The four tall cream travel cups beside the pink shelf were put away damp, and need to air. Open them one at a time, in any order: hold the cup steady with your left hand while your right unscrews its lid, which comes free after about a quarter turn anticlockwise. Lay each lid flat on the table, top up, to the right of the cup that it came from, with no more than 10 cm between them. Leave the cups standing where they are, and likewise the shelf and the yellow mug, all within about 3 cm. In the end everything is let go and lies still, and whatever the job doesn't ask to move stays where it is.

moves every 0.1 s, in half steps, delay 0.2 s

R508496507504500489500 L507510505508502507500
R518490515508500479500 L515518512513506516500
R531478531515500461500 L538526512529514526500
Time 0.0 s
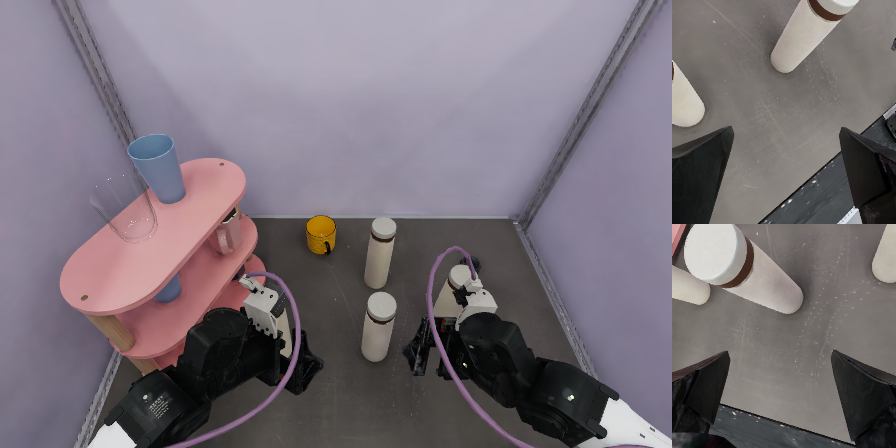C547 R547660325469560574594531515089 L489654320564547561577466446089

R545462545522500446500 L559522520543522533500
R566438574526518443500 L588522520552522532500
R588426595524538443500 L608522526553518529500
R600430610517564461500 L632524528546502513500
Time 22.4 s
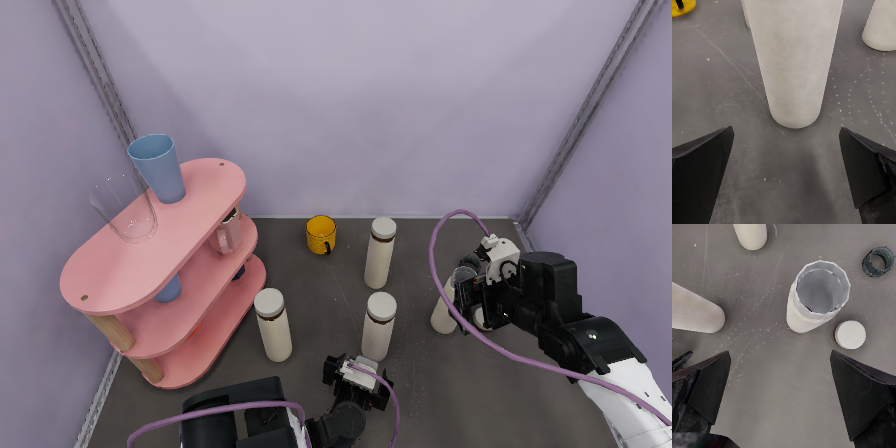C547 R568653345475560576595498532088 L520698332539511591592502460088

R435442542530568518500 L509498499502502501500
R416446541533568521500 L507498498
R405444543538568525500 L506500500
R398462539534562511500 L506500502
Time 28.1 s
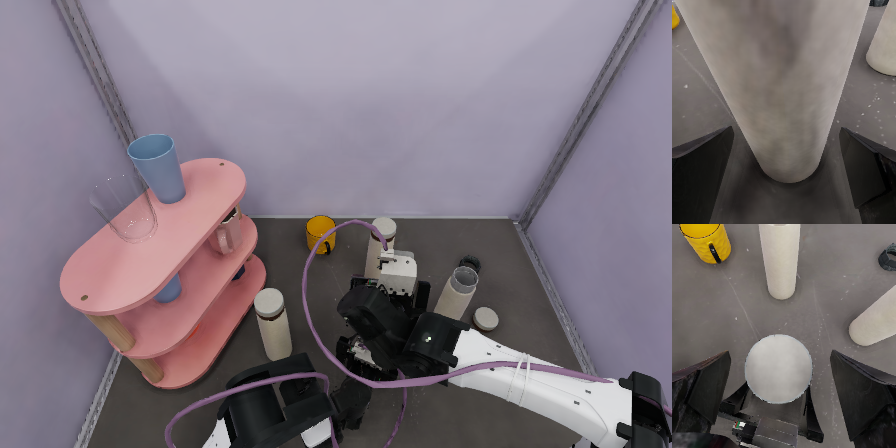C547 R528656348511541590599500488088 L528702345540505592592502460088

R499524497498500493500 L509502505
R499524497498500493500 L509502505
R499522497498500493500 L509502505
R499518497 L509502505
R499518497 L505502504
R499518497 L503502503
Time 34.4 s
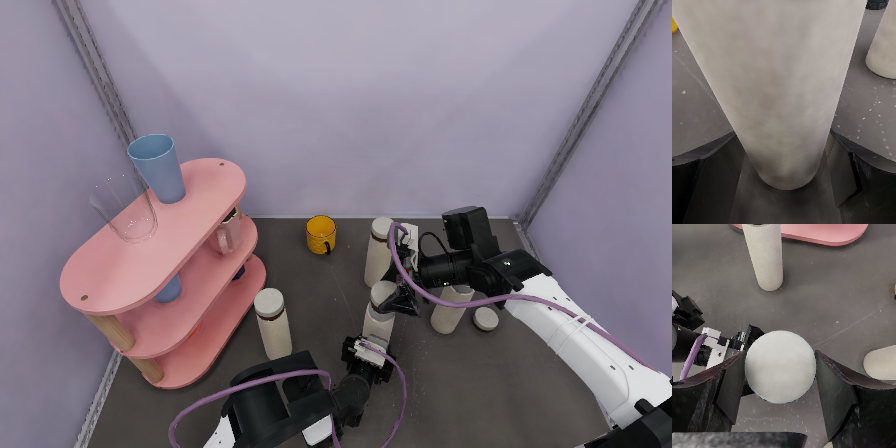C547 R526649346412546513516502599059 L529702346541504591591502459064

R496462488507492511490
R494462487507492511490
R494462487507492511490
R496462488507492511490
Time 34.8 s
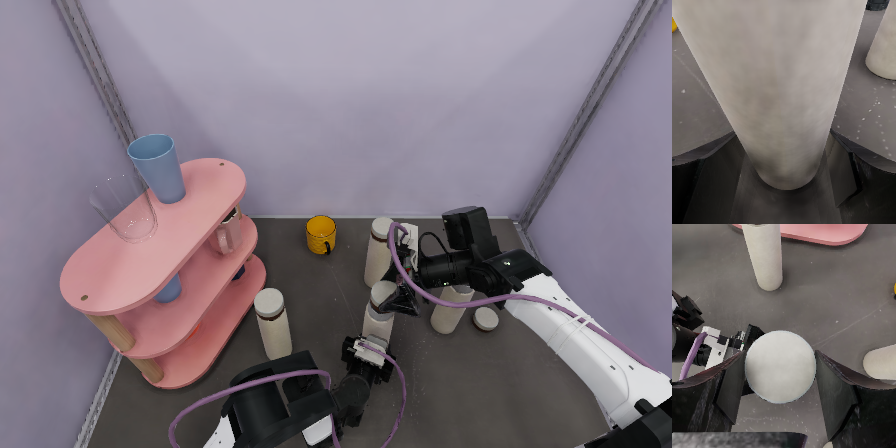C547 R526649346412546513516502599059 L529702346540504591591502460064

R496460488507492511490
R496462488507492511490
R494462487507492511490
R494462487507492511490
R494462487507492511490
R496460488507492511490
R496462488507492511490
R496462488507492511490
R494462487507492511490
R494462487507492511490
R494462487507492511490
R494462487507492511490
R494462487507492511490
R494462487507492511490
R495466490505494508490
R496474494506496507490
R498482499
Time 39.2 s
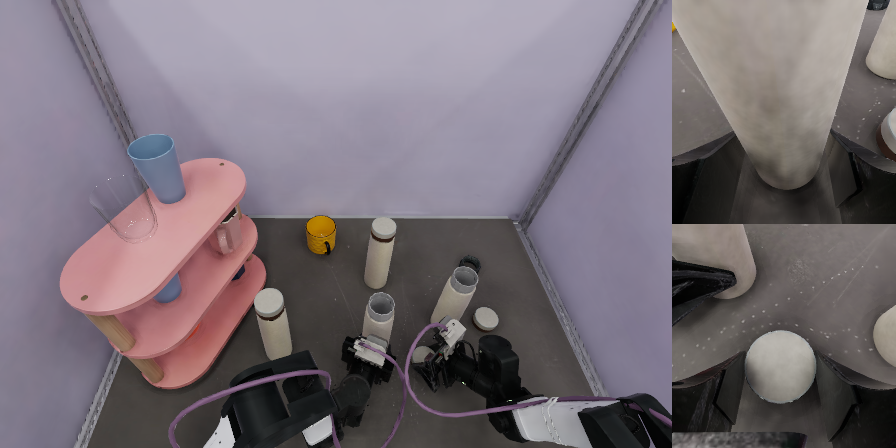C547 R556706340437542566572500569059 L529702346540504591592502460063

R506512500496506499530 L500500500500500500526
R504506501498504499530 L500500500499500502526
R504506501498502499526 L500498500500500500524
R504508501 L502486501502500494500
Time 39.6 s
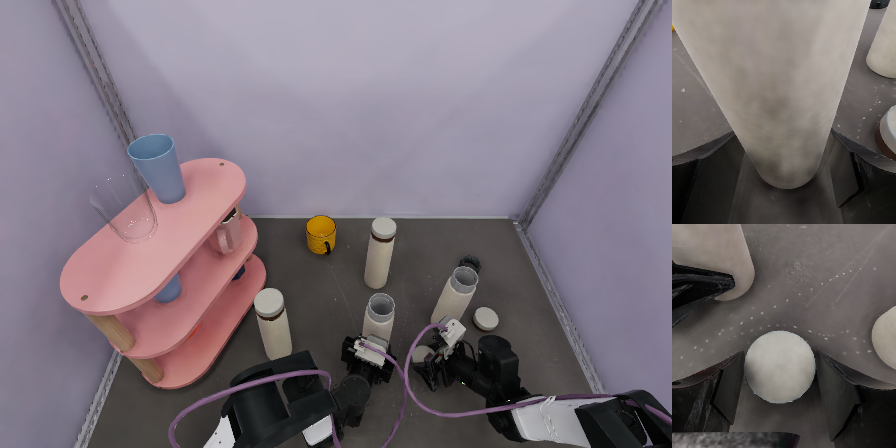C547 R556706340438542566573499569086 L528704346540506591591504460086

R504506501 L506478502505500491500
R502506501 L506476502506500489500
R504508501 L506474502507500488500
R504508501 L506474502507500488500
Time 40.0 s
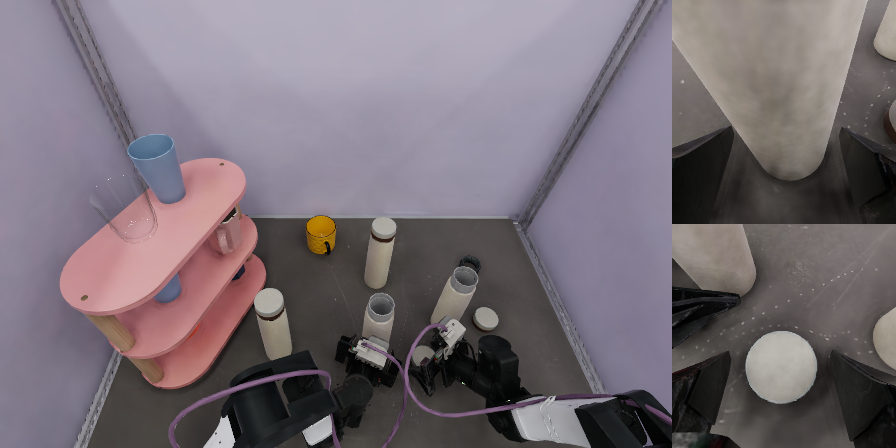C547 R555706340437542566572500569088 L528706346540509591591506460089

R506508502 L507474503507500488500
R504508501 L507472503507500488500
R504508501 L507474503507500488500
R504508501 L507474503507500488500
R504508501 L507474503507500488500
R504508501 L507472503507500488500
R504508501 L507474503507500488500
R504508501 L507474503507500488500
R504508501 L507474503507500488500
R504508501 L507474503507500488500
R506508502 L507474503507500488500
R506508502 L507474503506500489500
R504508501 L506478502505500491500
R504506501 L504486501502500494500
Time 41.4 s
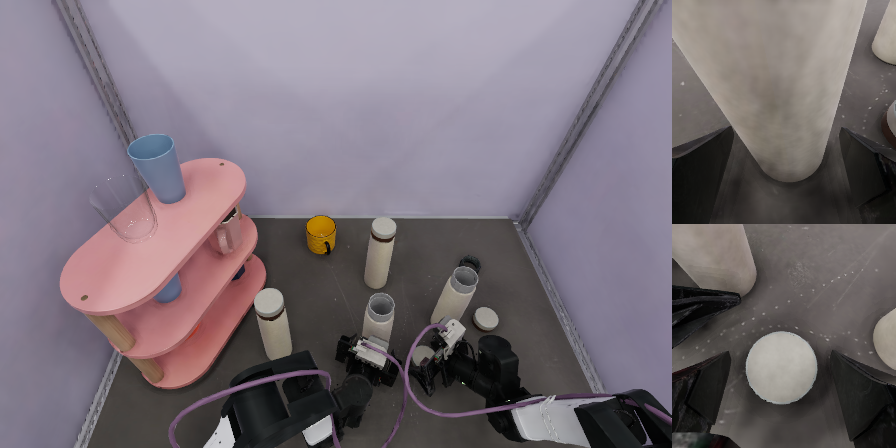C547 R555706340437541566572500569088 L528704346540507591591504460089

R504506501 L504488501
R504506501 L502490501
R504506501 L502490501
R504506501 L502490501
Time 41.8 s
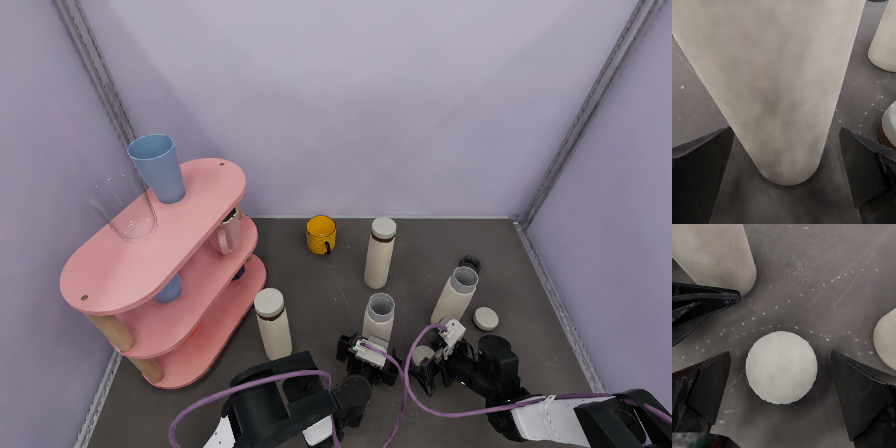C547 R555706340437541566572500569088 L528704346540506591591503459089

R504506501 L502490501
R503502499 L497490497
R503498499 L492490493503498497500
R502486501499504502500 L488484487504496495500
R501472503499504504500 L482480480505494493500
R497460501500502506500 L468486460502494494500
R494454498499500508500 L458488446500494496500
R493448495498498510500 L434500441493496506460
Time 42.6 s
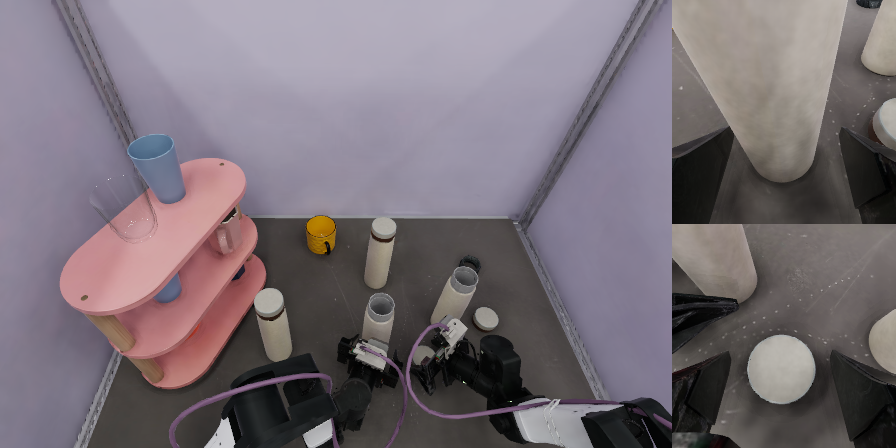C547 R555702340437539567572499569088 L528702343541503591591502459089

R493444491498498510500 L414512444489496517460
R491426490500498513500 L396516476485494522467
R491410490501498515500 L391522500483492528494
R488382493502498518500 L406518540485486518500
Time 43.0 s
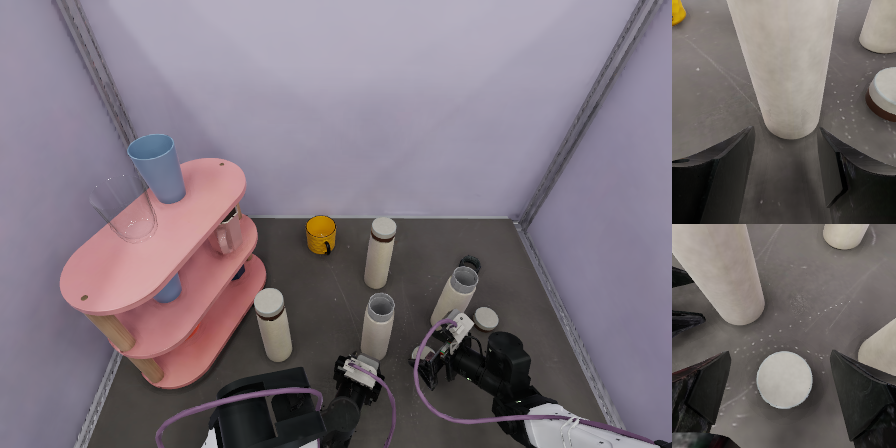C547 R554692340433531568571498570088 L519701334541508591591505458048

R485366494501498520500 L419514568486480510500
R489356511497508518500 L442524587487480501500
R495358524494518517500 L462530595486484497500
R497386559479534509500 L487520602490490492500
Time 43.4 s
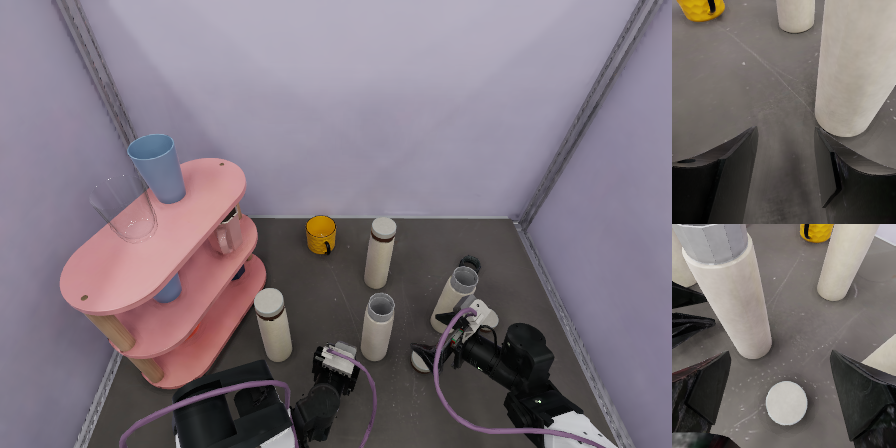C547 R552668341430516570570497571088 L506700343531513594594507468046

R497410588466548504500 L497524604490494492500
R493454615460562492500 L503530599491502496500
R495490628458570480500 L508532597490506498500
R495528626457578473500 L520530595492512499500
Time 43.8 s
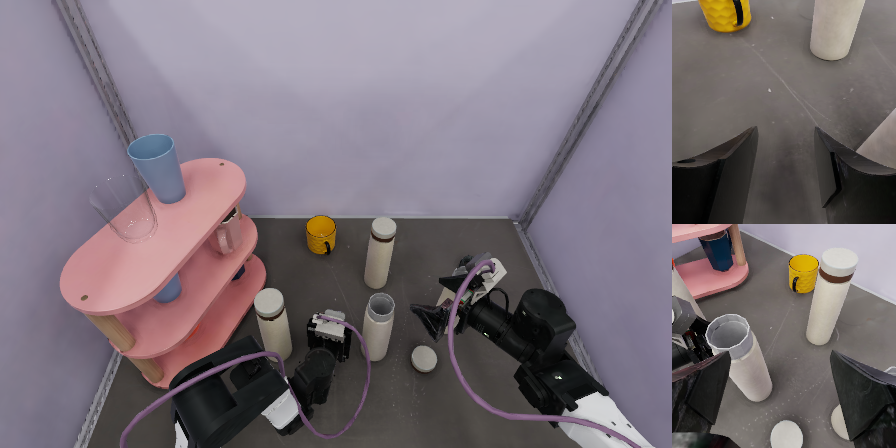C547 R547643352437514577578503563088 L505697360525510596597499475046

R502530620459582472500 L531530593492516499500
R504522619465588480500 L552530584495522502500
R508522616467592485500 L566534574495526507500
R512528605473594492500 L578534555496534511500
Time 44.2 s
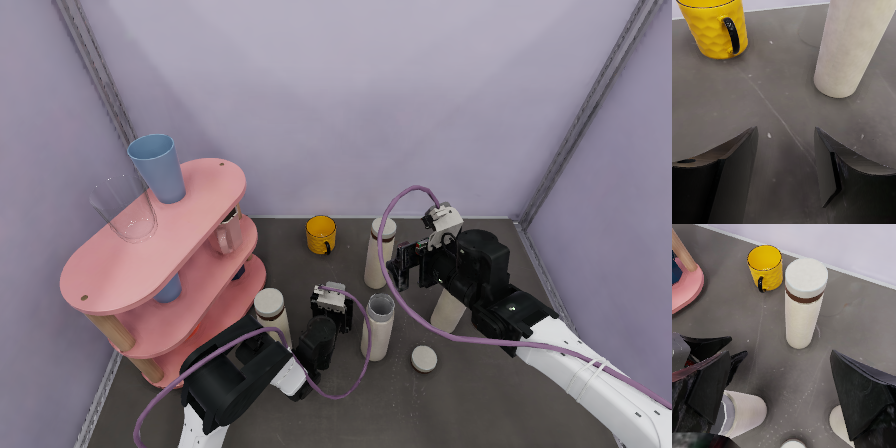C547 R539644372464535587593503537088 L509696376530507595596495471046

R514530595479592494500 L583536542497540514500
R517534579486584491500 L570536529498538516540
R521532570492578486500 L560536522498534516540
R525530552496564483500 L539540515498526516533
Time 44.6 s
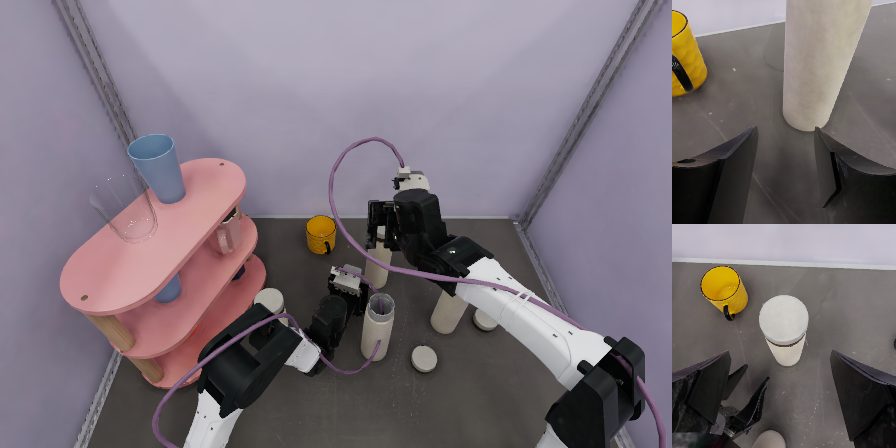C547 R534646391498544590600504501088 L523695384545504589590496456056

R526528540498554482500 L526538512497518514506
R526522522498540482500 L509538510496510511500
R520514514501530485500 L499538508495506509500
R520510503500520487500 L492530505495500507500
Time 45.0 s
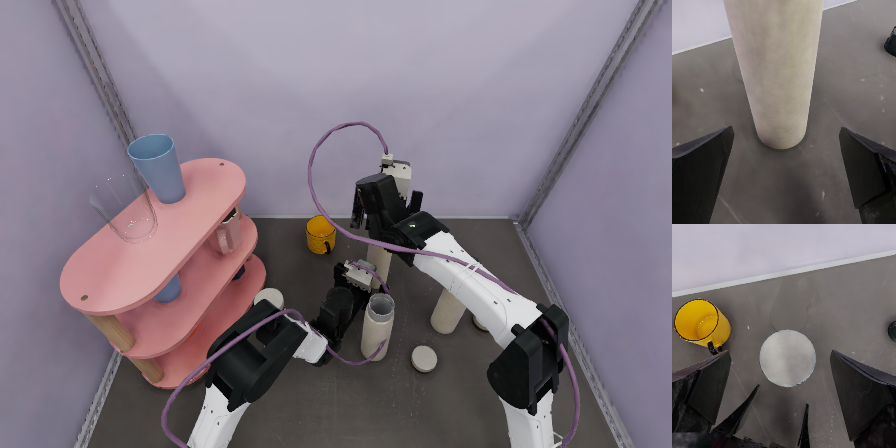C547 R533649401520544588598500478088 L529695386554504584584499446088

R519508494500516489500 L485522505498496506500
R518502492498510493500 L485522505498496506500
R517496494500508496500 L485522505498496506500
R515496493500508496500 L488522504496496505500
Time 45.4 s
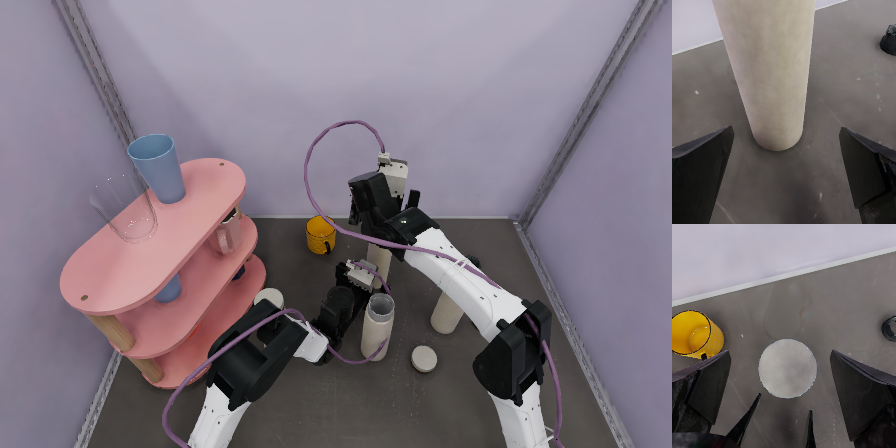C547 R533650402524543587597499474088 L530695386555504584584499445088

R515496493500508496500 L488522504498496506500
R515496493500508496500 L488522504498496506500
R515496493500508496500 L485522505498496506500
R515496493500508496500 L485522507496496505500
R515496495500508496500 L485522507498496506500
R512494496501506496500 L485522505498496506500
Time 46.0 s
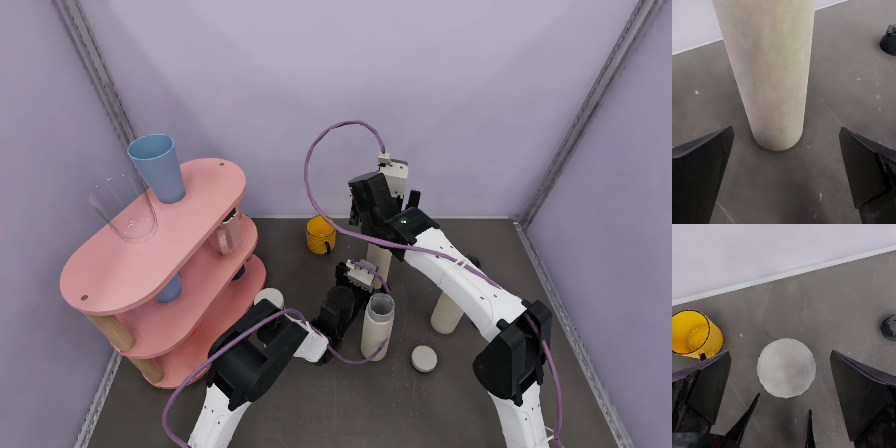C547 R534650402525543587596498474088 L530695386555504584584499445088

R509496499 L485522505498496506500
R507502498 L485522505498496506500
R504502500 L485522505496496505500
R504502500 L485522505496496505500
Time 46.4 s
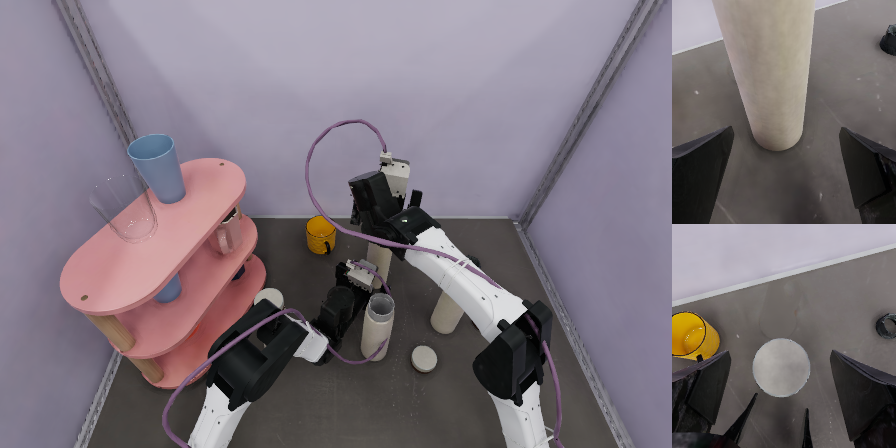C547 R535649401526543587596498472088 L530695386555504584584499445088

R504502500 L485522505498496506500
R504502500 L486522503498496506500
R504502500 L488522504496496505500
R504502500 L485522505496496505500
R504502500 L485522505498496506500
R504502500 L485522505498496506500
R503502499 L485522505498496506500
L485522505498496506500
L485522505498496506500
L485522505498496506500
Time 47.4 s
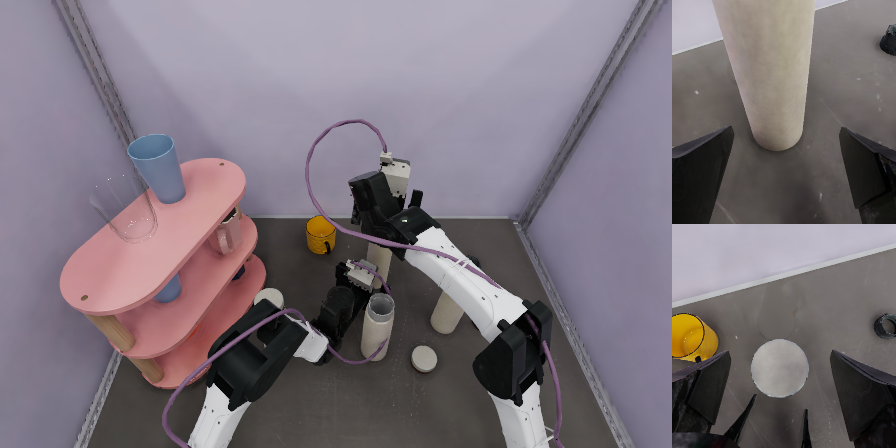C547 R535649401527542587596497471088 L530695386555504584584500445088

L485522505496496505500
L488522504496496505500
L488520504496498505500
L489520502
R500520500 L498528523499498502500
R498532499 L505534538502496501500
R498536499 L511536549
R497510501 L509526540
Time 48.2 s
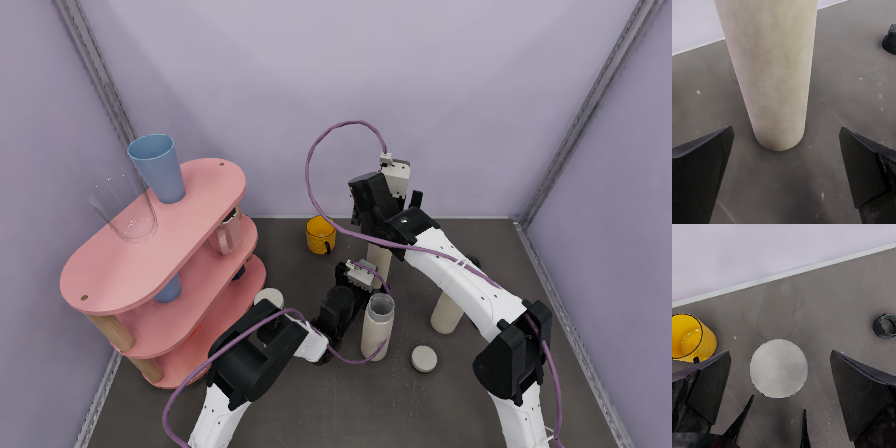C547 R535653401528543586596495471088 L530697387554505584584500446088

R494490504509500505500 L507512533505498498500
R494482504510500508500 L506506530505498498500
R496486500509500505500 L508510531505498498500
R496490499507500505500 L504514529
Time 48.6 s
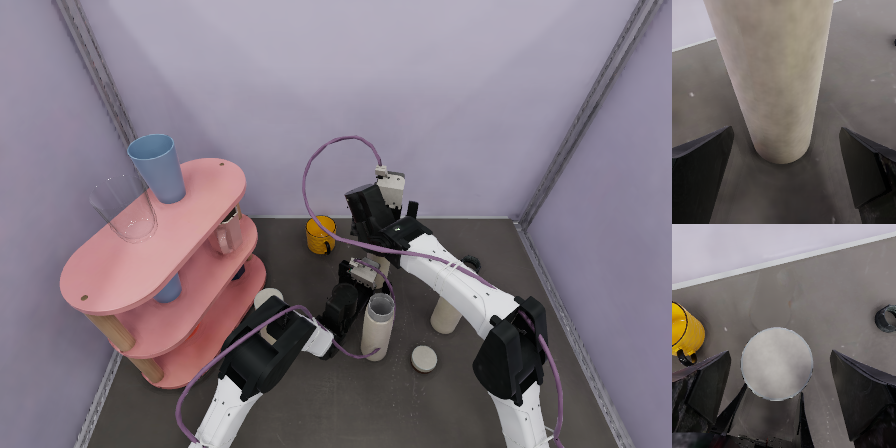C547 R535658401529544585595493471088 L532700392553503584585500447088

R498486499507500505500 L503512527504498500500
R496482499508500507500 L503508527
R496482499508500507500 L504508525505498498500
R496482499508500507500 L502510524
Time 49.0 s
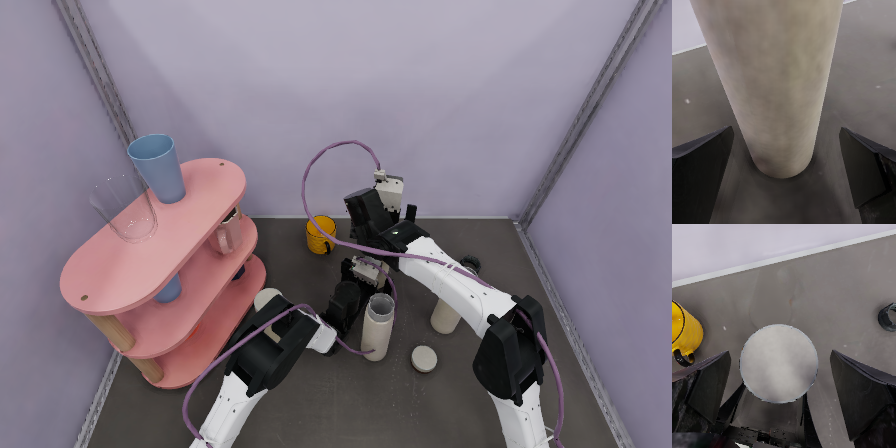C547 R535661401529544585595493471088 L534701395553502585585501447088

R496476499508500507500 L499510519
R496470499508500507500 L497506514
R496468499508500507500 L496502511
R499468497508500507500 L496500509
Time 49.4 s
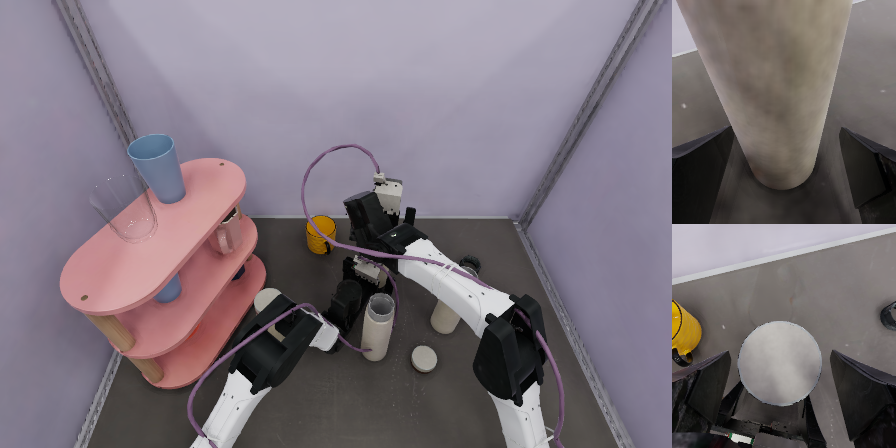C547 R535663401529545585595493471088 L534703397553501585585501447088

R499468497508500507500 L496500509
R499468497509500505500 L496500509
R499468497509500505500 L496500509
R499468497507500505500 L496500509
R499468497507498505500 L495500509
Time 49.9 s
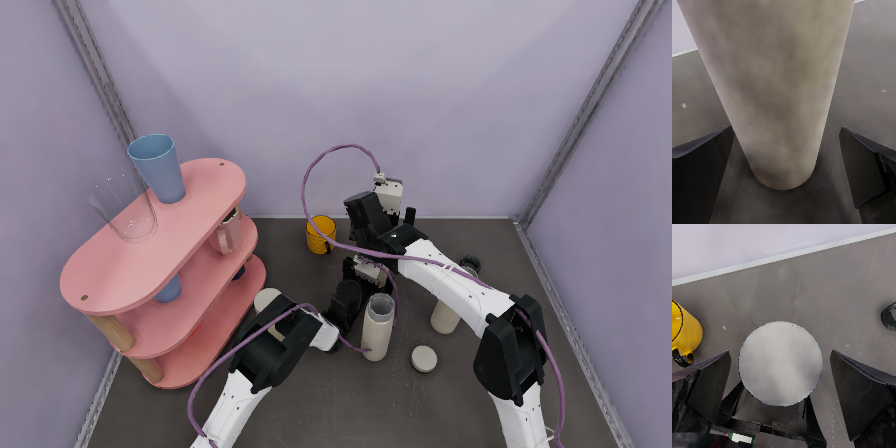C547 R535663401529544585595493471088 L534703397553501585585501447088

R499468497506498507500 L495502507
R497468497506498507500
R499468497507498505500
R499470497507498505500
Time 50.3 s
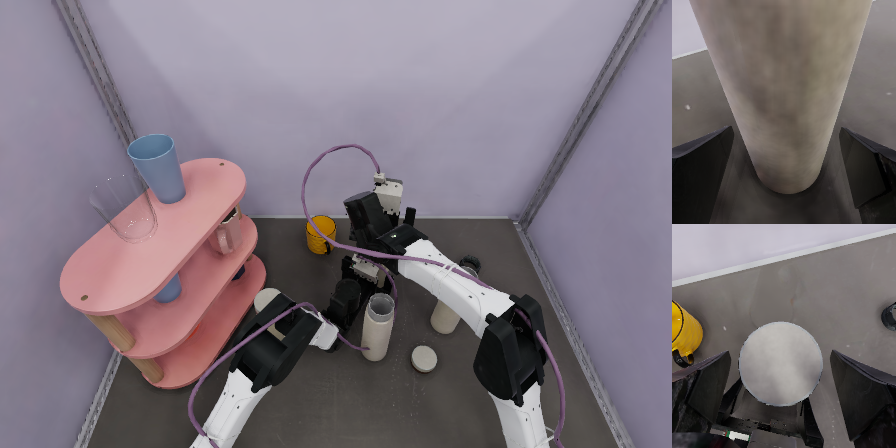C547 R535663401529544585595493471088 L533703398552500585585501448088

R497470497507498505500
R499470497507498505500
R499468497507498505500
R499470497505498504500
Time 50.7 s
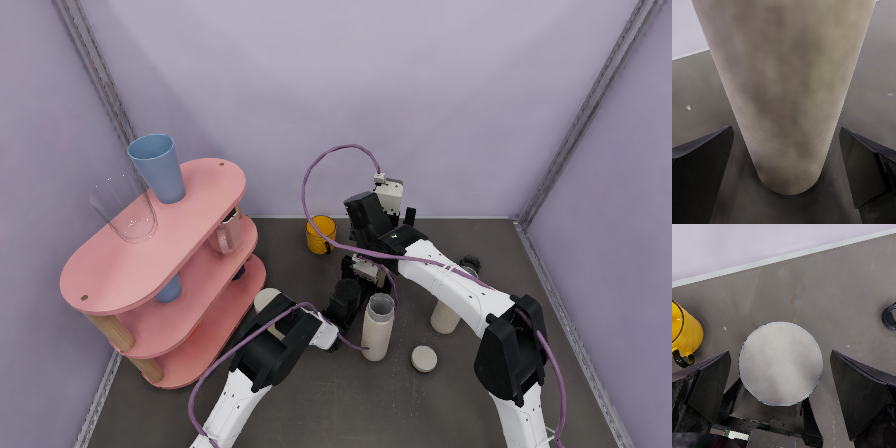C547 R535663402529544585595494471088 L534703398552500585585501448088

R499468497505498504500
R499468497505498504500
R499468497505498504500
R499468497505498504500
R499468497505498504500
R499470497505498504500
R499474497505498504500
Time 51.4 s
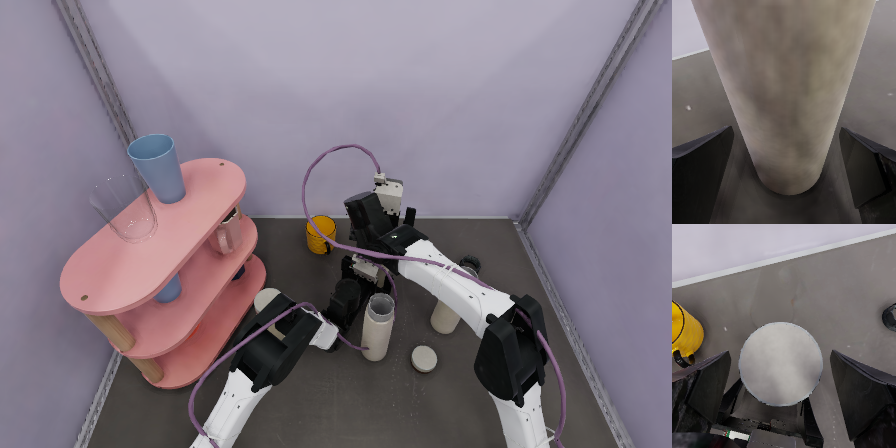C547 R535662401529543585595494471088 L534703398552500585585501448088

R496482499
R496494500
R495502502
R495502502
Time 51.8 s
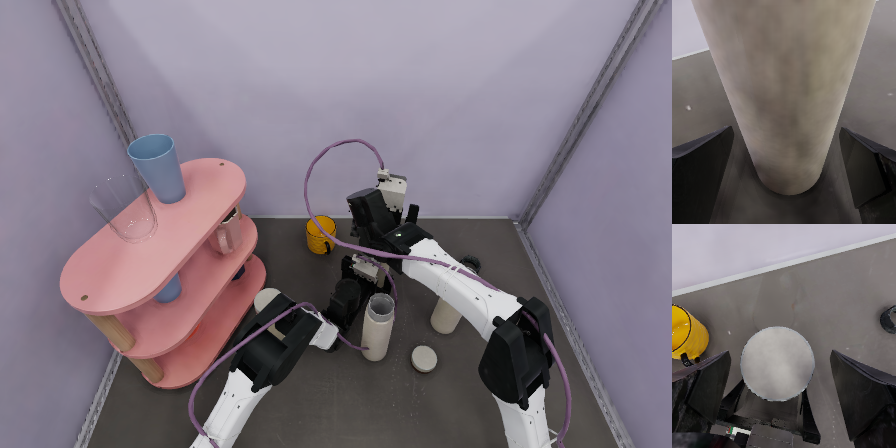C547 R535659401528542586595496471088 L534703398552500585585501448088

R495502502
R495502502500498500460 L501500498500500500460
R495502502500498500460 L501500498500500500460
R495502502500498500467 L501500498500500500467
R497504501500500500486 L500500500500498500483
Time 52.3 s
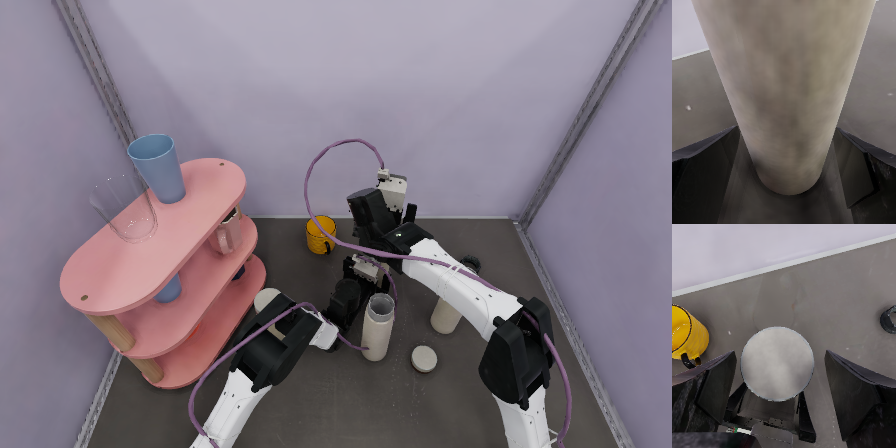C547 R535659401528542586596497471059 L534703398553500585585501447063

R496504500500500500486 L500500500500498500483
R497504501500500500486 L498500499500498500483
R492496504501486503490
R487488506503472503490
R481488506503452503490
R474486505503434503490
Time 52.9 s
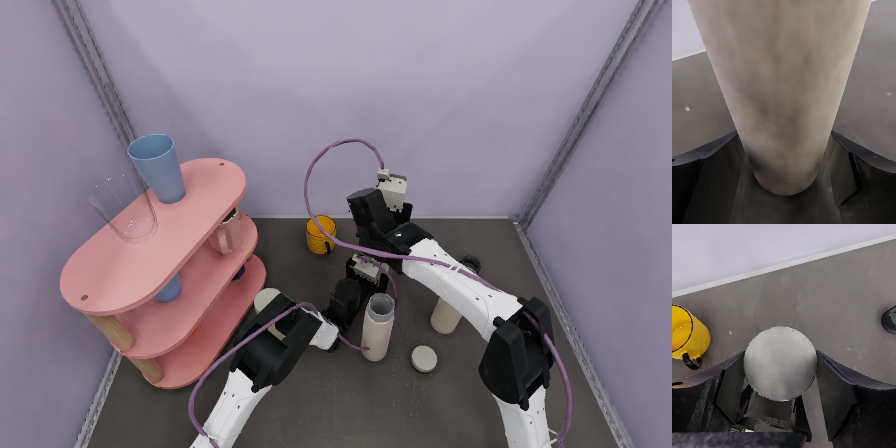C547 R535659401526542587596497473060 L534703398552500585585501448063

R471488504504422501490
R468488501504416501490
R466490500504412500490
R465490497504412501490
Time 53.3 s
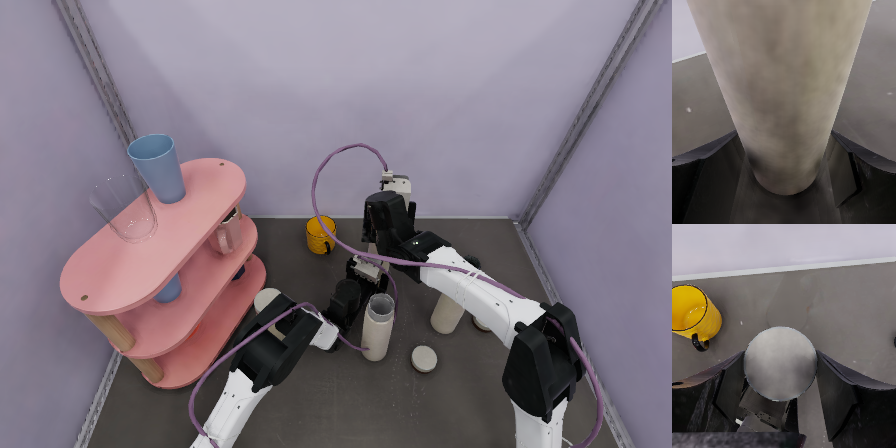C547 R535659400501542591600498499060 L534702398552499585585502448063

R466492494504412501490
R467494490504412501490
R469504491501412503490
R469516491497410501490
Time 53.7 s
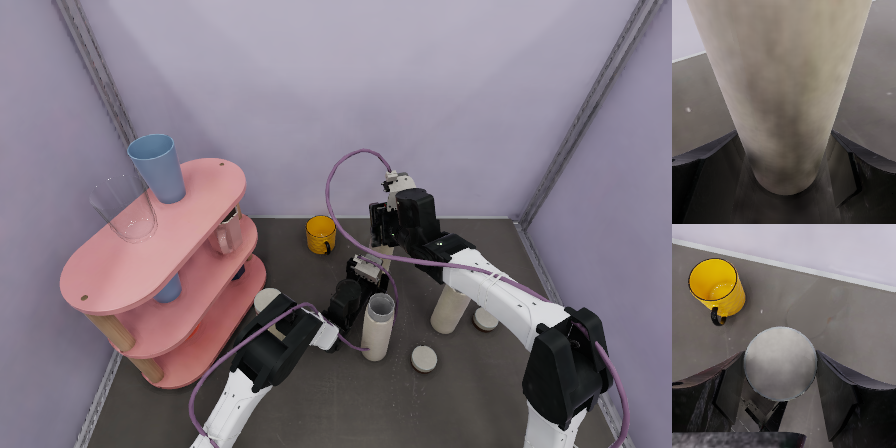C547 R534659400470544585594498534060 L534702398552500585585502448063

R471516487497410503490
R473516486496412505490
R472518483495412507490
R475518480493412508490 L497502503
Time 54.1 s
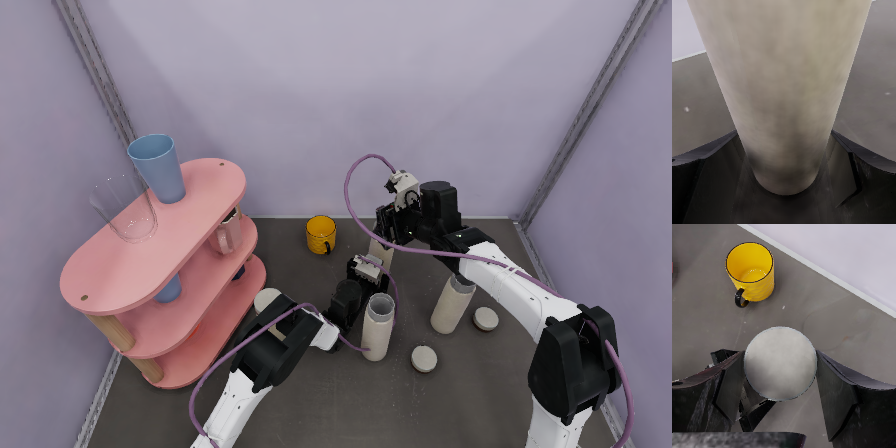C547 R533659400442544569576498565060 L534703398552500585585502448063

R477518476493414508490
R480522473490416509490
R484530475491430507490
R489536477489442507490
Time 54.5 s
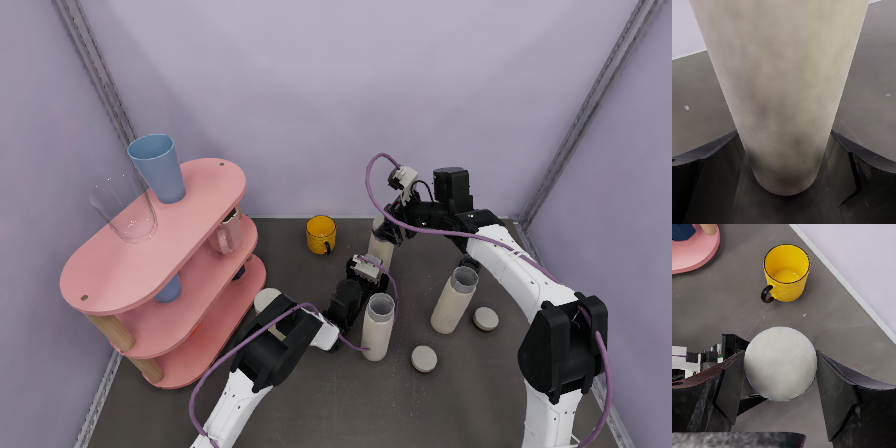C547 R532656400422543546550498587060 L534703398552500586586500448063

R492530482489460507490
R494514487491476507490
R495494485491484512490
R495476485491488514490
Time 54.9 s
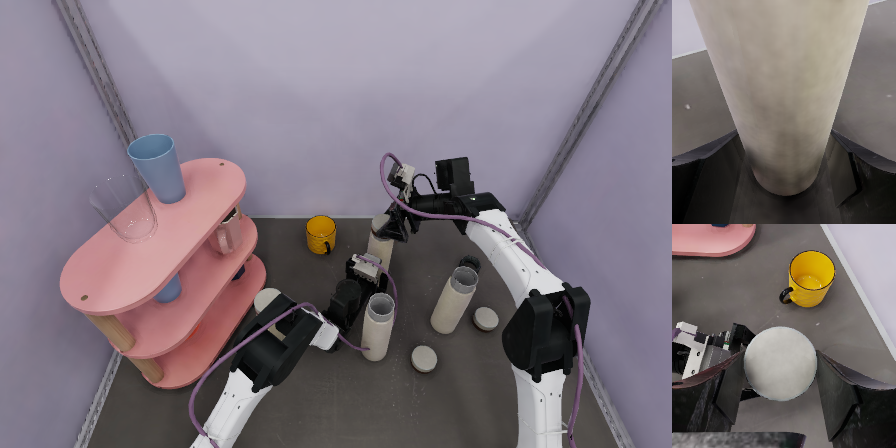C547 R532656400415543531533499594060 L534703398551500586586500449063

R493458485492488516490
R493444485494488517490
R492460486492488516490
R495480490489490513490
